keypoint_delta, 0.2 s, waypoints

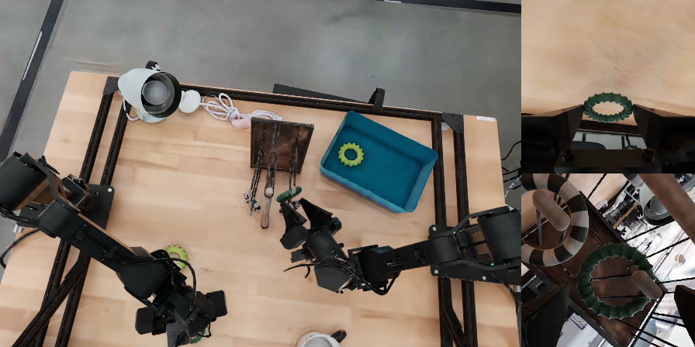R 90 791 198, -51 15 84, -64 -72 -27, 73. L -140 869 -59, 14 87 -47, 98 -4 21, 62. Camera 910, 2 95 33, 100 -2 0

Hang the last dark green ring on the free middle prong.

R514488472504506501499499501 L494485520510485509592504531
